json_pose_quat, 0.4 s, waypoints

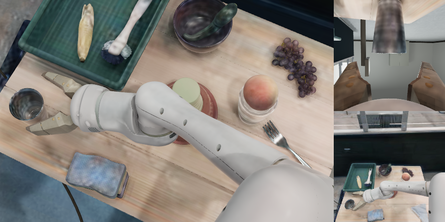R 411 267 131, -21 94 -28, -98 -22 -1, 110. Camera 208 -121 1101, 29 13 -95, 41 -91 0
{"arm": {"position": [0.411, 0.267, 0.131], "rotation": [0.377, -0.628, 0.497, 0.466], "gripper": 0.110}}

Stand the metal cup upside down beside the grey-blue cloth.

{"arm": {"position": [0.402, 0.303, 0.055], "rotation": [0.376, -0.626, 0.499, 0.467]}}
